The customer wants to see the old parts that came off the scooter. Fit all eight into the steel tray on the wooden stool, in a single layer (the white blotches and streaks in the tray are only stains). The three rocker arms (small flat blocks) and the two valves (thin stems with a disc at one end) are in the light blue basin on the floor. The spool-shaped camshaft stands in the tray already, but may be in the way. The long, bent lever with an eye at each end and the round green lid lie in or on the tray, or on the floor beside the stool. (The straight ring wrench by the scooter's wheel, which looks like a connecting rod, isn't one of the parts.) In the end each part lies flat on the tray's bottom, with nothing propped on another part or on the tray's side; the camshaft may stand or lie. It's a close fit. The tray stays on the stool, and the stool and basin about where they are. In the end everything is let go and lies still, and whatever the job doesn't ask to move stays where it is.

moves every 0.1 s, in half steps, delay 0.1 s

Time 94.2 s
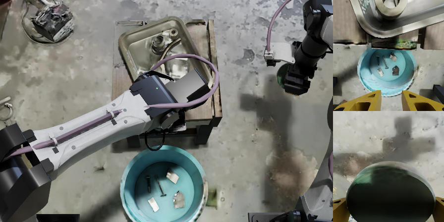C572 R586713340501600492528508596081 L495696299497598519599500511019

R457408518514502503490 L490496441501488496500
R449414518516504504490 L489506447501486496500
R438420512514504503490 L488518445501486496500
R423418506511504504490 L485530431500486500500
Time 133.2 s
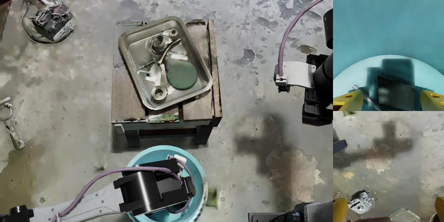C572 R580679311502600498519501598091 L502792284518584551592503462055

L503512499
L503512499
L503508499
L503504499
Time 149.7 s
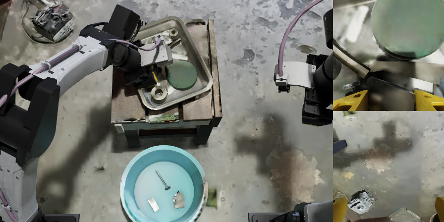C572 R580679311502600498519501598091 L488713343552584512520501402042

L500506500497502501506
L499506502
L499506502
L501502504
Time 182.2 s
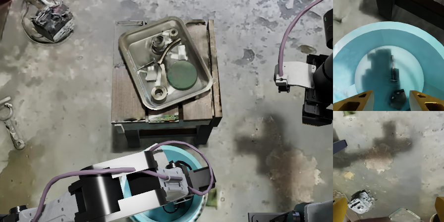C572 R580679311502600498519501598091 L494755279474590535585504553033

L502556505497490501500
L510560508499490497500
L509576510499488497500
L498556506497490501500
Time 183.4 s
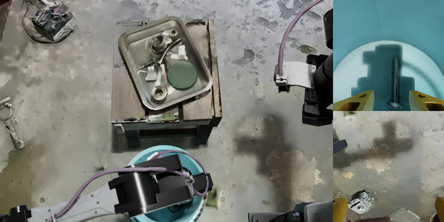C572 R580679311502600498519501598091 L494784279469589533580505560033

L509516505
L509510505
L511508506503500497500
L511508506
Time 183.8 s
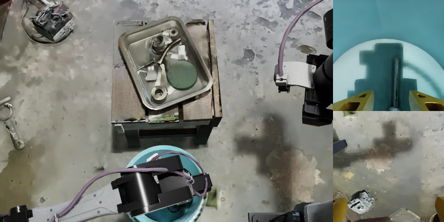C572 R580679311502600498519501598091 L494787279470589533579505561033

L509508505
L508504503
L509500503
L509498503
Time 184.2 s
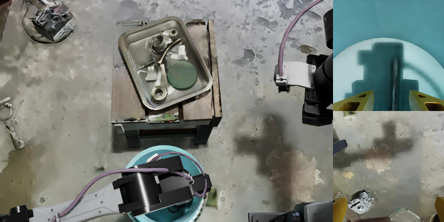C572 R580679311502600498519501598091 L494789279470589533579504561033

L509496503
L508496503
L508496503
L508496503
L508496503
L508496503
L506496502
L504498501
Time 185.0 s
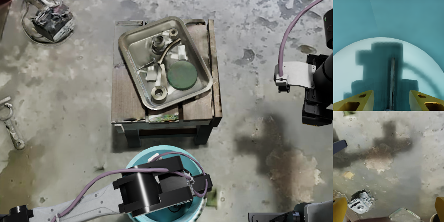C572 R580679311502600498519501598091 L495789280471589534579503561033

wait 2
L502510501502504501500
L503522499502506501500
L499530497502508501500
L495530496499508502500
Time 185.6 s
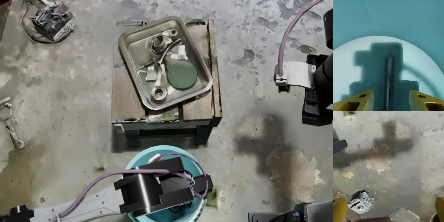C572 R580679311502600498519501598091 L495791280472589535580502560033

L496522499499506502500
L502516501
L504514501
L502516501
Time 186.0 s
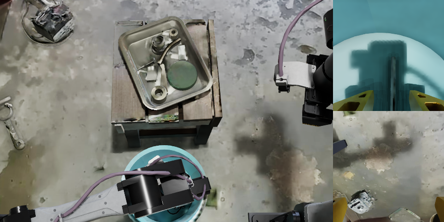C572 R580679311502600498519501598091 L495795279472589536581502559033

L500512500
L498514499
L500514500
L502512501
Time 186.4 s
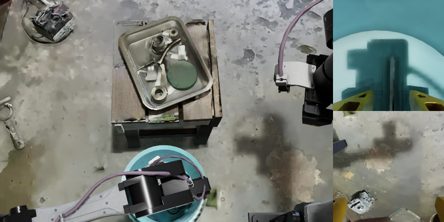C572 R580679311502600498519501598091 L495797279472589536581502559033

L500506500
hold
hold
hold
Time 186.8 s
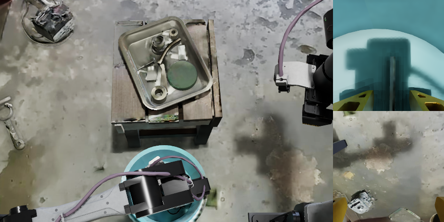C572 R580679311502600498519501598091 L495798279472589536581502559033

L500500500499504502467
L500500500499504502467
L502500501500502500490
hold
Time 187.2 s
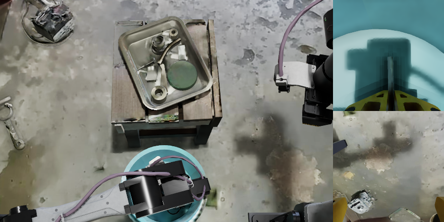C572 R580679311502600498519501598091 L495798279472589536582502558004

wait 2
L500484500
L500468500
L498426499
L504384501
L523350506500504494497
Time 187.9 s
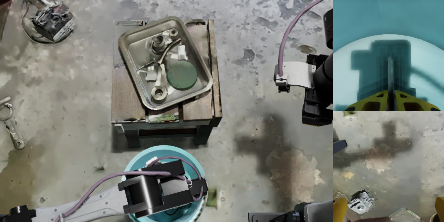C572 R580679311502600498519501598092 L492795278470589535582505558004

L531336507498510493497
L522338504495522496497
L509344499492532499497
L501348496491540501497
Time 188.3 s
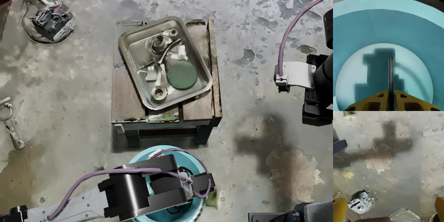C572 R580679311502600498519501598092 L495770279475589537585503552004

L500348494490544503497
L501348492490546503497
L501350492489546502497
L500352489489548502497
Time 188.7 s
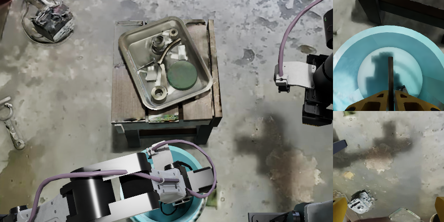C572 R580679311502600498519501598092 L496746279481590539594505534004

L500354489491548501497
L495356496491550501497
L493358502493552502497
L489368519492554504497
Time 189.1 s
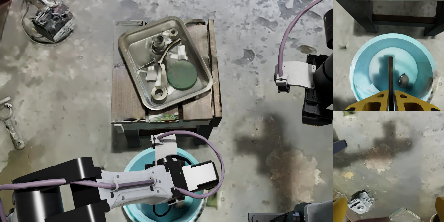C572 R580679311502600498519501598092 L496722279489591540599507510004

L489376536493556502497
L491388560496556501497
L494394575498558499497
L494416581499556497497
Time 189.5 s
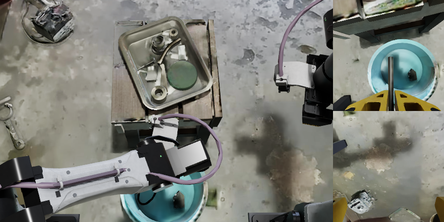C572 R580679311502600498519501598092 L493705286496592540598511485004

L492434580500552500497
L492446574500550500497
L498454576501546496497
L498460580502544494497
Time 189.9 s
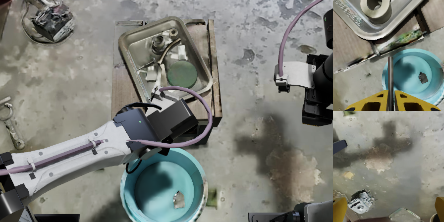C572 R580679311502600498519501598092 L489697299502592539592514464004

L495466583502542494497
L500474559502534494497
L500484559501532496497
L500492566499532497497
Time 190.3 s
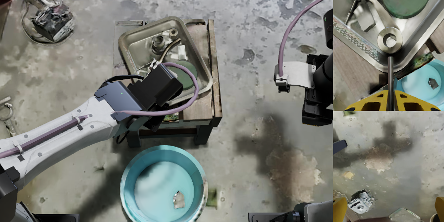C572 R580679311502600498519501598092 L487694312509591541585514450004

L495492583501534496497
L498490563502526494497
L500488559502528494497
L501486568502530494497
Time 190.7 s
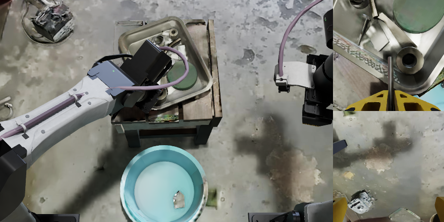C572 R580679311502600498519501598092 L484695324512591540578517440004

L497486584505534493497
L498488565504526495497
L499488561504528495497
L500486570505530493497
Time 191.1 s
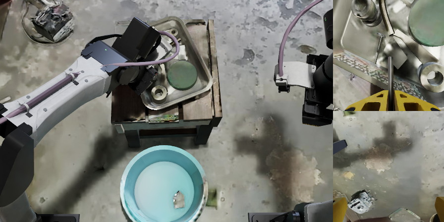C572 R580679311502600498519501598092 L482695335515590540571518432004

L498486582505534493497
L494488564503526492497
L495488560504528495497
L498488565505530493497
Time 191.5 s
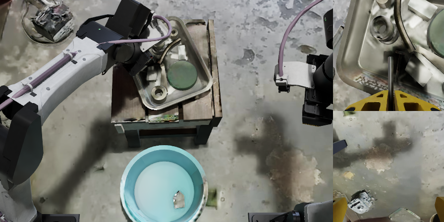C572 R580679311502600498519501598092 L480695348520589540562520424004

L496488582506532494497
L492490557502524494497
L495494549503524492497
L502492548505526493497
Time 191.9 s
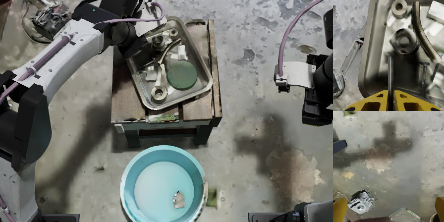C572 R580679311502600498519501598092 L478696359523589540553523418004

L503492550505526491497
L499494538503520492497
L503502522502514494497
L508506513500510494497
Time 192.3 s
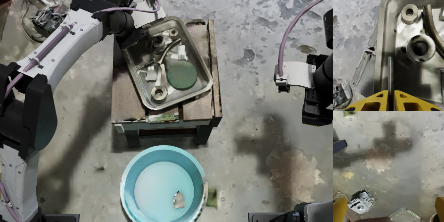C572 R580679311502600498519501598092 L477698366527588540545525414004

L509508510500506494497
L511506510501504492497
L511502510501502492497
L510498508501502492497
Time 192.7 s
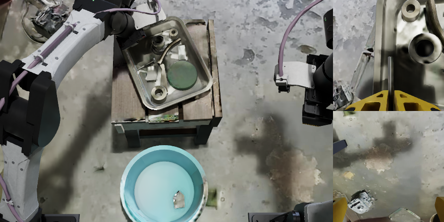C572 R580679311502600498519501598092 L478701367527588539543525413004

L509502505501502492497
L509502505501502492497
L506506500500500494497
L505508498498500495497
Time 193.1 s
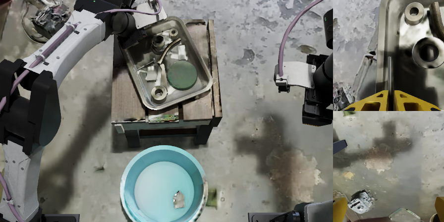C572 R580679311502600498519501598092 L478701369527587541543527414004

L503510492495502496497
L502510490495502496497
L502510490495502496497
L502510490495502496497
L502510490495502496497
L502510490495502496497
L502510490495502496497
L502510490495502496497
L503508492495502496497
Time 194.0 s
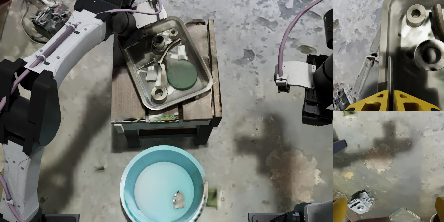C572 R580679311502600498519501598092 L478701369528587541543527414004

L502504494495500496497
L501502496
hold
hold
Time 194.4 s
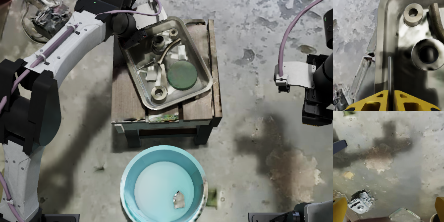C572 R580679311502600498519501598092 L479702368528587540543526414004

hold
hold
hold
hold
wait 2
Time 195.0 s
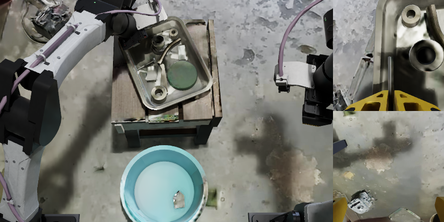C572 R580679311502600498519501598092 L479702368529587540543525413004

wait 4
L502506501
L502514501
L503522499
L503528499
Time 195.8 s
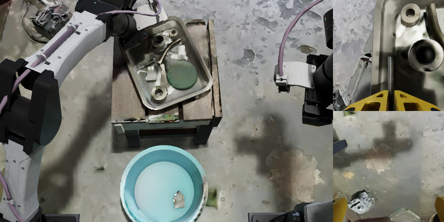C572 R580679311502600498519501598092 L479703368529587539543525413004

L501534496
L501534496
L504532495
L504530495
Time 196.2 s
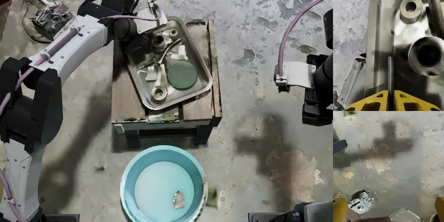C572 R580679311502600498519501598092 L479707368529587539544524413004

L503522497
L504520495
L506520496
L506522496
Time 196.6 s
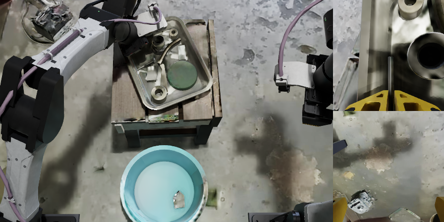C572 R580679311502600498519501598092 L479710368530587539544524414004

L506526496
L504526495
L504522495
L502516494
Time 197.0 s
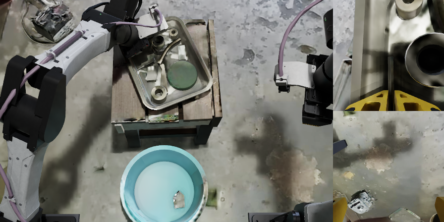C572 R580679311502600498519501598092 L480713368530587539544524413004

L501514496
L499514496
L499512496
L499514496
L499514496
L499514496
L499512496
L499512496
L499512496
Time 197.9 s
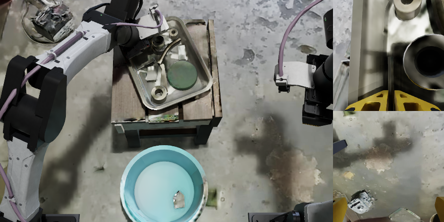C572 R580679311502600498519501598092 L480713368530587539544524413004

L499508497
hold
hold
hold
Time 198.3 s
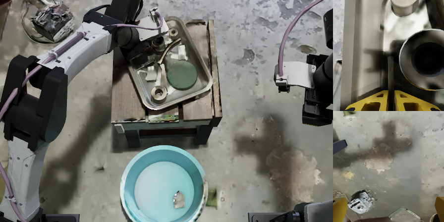C572 R580679311502600498519501598092 L480714367530587539544523413004

L500500500504500501514
L499500502502500501507
L497498501
L494494506
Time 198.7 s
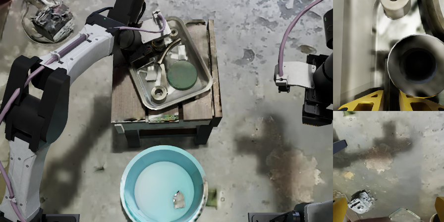C572 R580679311502600498519501598092 L482715366530587538543524413012

L494494506
L494494506
L494494506
L494494506
L494494506
L495480509504500499500
L498468510507500498500
L500454511510500497500
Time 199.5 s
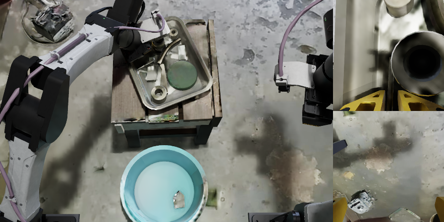C572 R580679311502600498519501598092 L481715366530587539543524413011

L504440512512500496500
L505422515515500495500
L505402517520500492500
L510382502515510499538
L512372483511520506538
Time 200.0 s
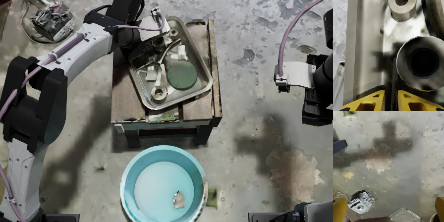C572 R580679311502600498519501598092 L481712367530587540543525413021

L523388461509528510518
L533400455514534507500
L543412435512536507500
L541436417507536509500
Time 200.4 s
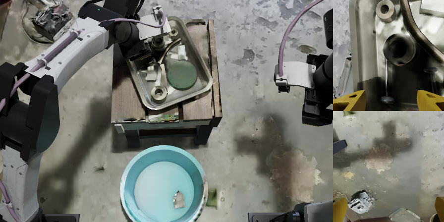C572 R580679311502600498519501598092 L482702360529589536532526409048

L535458409502534511500
L532468407500532511500
L523468432504526508500
L522464434504524506500
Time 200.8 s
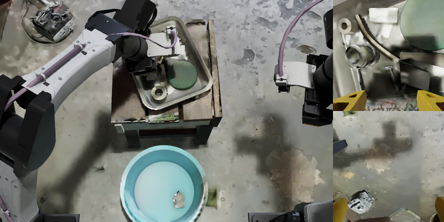C572 R580679311502600498519501598092 L487699347529591529516526405048

L523462425502526507500
L526464411502530507500
L525464430503524503500
L523466430503524503500
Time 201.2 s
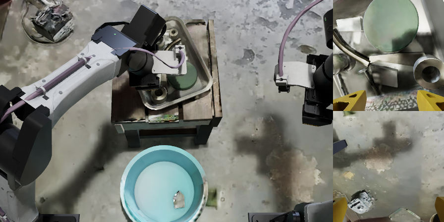C572 R580679311502600498519501598092 L490698336528593524503524403048

L521468425501526504500
L525470409500530506500
L523470430501526503500
L523468430501524503500
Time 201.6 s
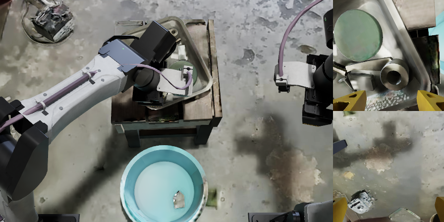C572 R580679311502600498519501598092 L494697324527595518490522403048

L521472425499526502500
L525472409499530504500
L521472429499526502500
L520476428498526499500
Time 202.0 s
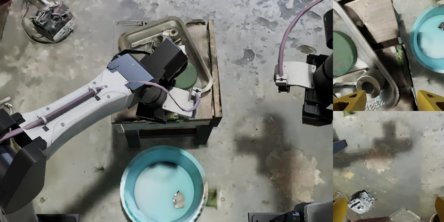C572 R580679311502600498519501598092 L497696313525596513477519404048

L519482424498528499500
L523486406496532501500
L521482425496526499500
L520490427494528498500
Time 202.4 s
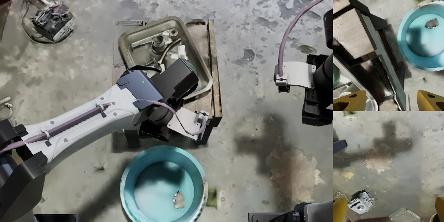C572 R580679311502600498519501598092 L500697302523597508464516408048

L519498424492532497500
L521504414490536498500
L523516413489540496500
L522526416489540496500
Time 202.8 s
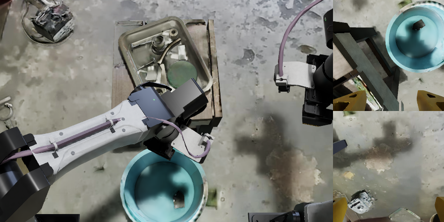C572 R580679311502600498519501598092 L503700292521598501451512413048

L518530426489538496500
L518542432487538495500
L517560436484540496500
L510570438484540498500
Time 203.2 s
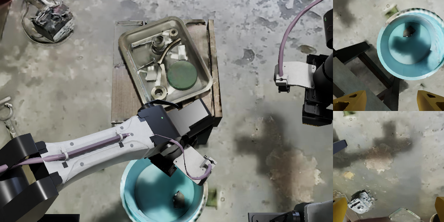C572 R580679311502600498519501598092 L506706283523597495437510423048

L505578440484540498500
L506578447484540496500
L505580451484540496500
L502558458485532499500
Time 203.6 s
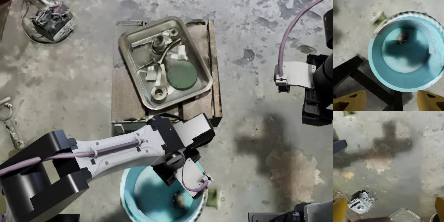C572 R580679311502600498519501598092 L507719278521597486425507434048

L501558462486530497500
L506564466486530493500
L501580462485534495500
L494564464484528498500
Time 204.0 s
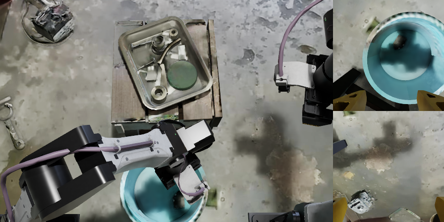C572 R580679311502600498519501598092 L508731275520596480417505444048

L496562464484530496500
L505564468486530491500
L505578468484532490500
L504558472486528493500
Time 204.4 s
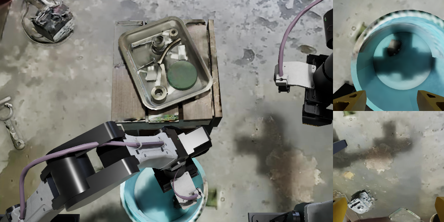C572 R580679311502600498519501598092 L507743273517595473411503455048

L508554473486528491500
L522554480486528484500
L528568482485530482500
L521552482488526487500
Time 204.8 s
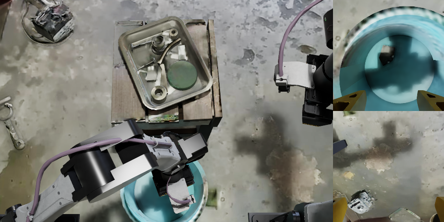C572 R580679311502600498519501598092 L506756269513593466406501467048

L521550482486526484500
L527554484488528481500
L528568482486530480500
L518550481486524486500
